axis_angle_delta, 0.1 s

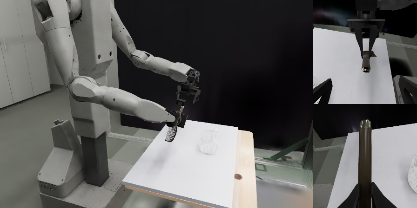R 573 -25 208, -9 91 -40, 98 2 -19, 16. L 586 88 287, -5 -90 -43, -98 -3 18, 90. Base. Camera 844 -1145 715, -31 89 -34, 94 33 0

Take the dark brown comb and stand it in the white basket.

right position: 0.0 0.0 0.0; rotation: 0.92 0.20 0.34 0.1; gripper: 0.0
left position: -0.1 -0.8 -0.6; rotation: -0.67 0.49 -0.56 0.4; gripper: 4.6
base: 0.0 0.0 0.0
